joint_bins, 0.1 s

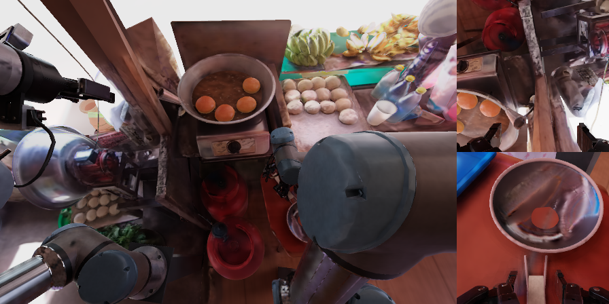R joints 95 -66 128 -127 -104 -28, 332 -206 -68, -38 -28 -88, -60 80 0, 48. L joints 71 -127 112 -103 -82 -16, 373 355 427, 50 -3 -87, 1 100 -3, 88. Camera 85 -12 759, 46 10 -88, 11 -99 -5

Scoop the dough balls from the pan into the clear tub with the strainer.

128 128 128 128 128 128 24 128 128 128 128 128 128 255
